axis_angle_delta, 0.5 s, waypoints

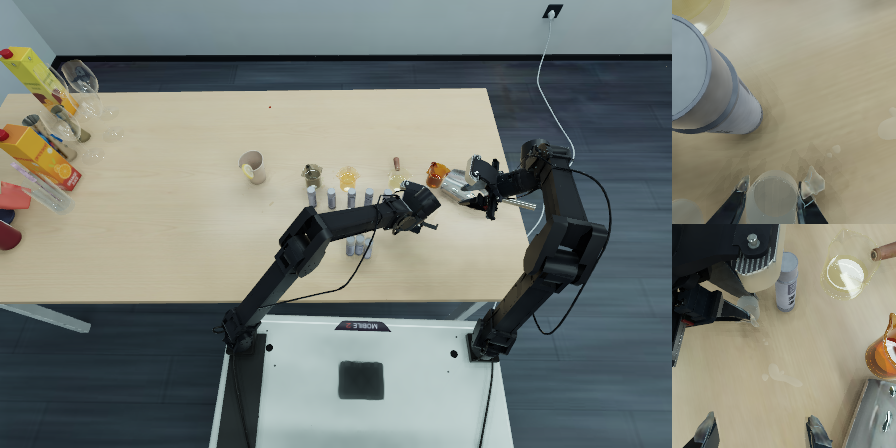R 357 -267 151, 17 66 -73, 97 -25 -1, 44. L 357 -134 27, 51 -19 -84, -35 -94 0, 25. Camera -159 45 957, 47 3 -88, 3 -100 -1

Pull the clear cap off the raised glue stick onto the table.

right position: -0.3 -0.3 -0.3; rotation: -0.69 0.72 0.01 1.5; gripper: 4.4
left position: 0.6 0.1 -0.7; rotation: -0.17 -0.96 0.22 1.2; gripper: 3.7
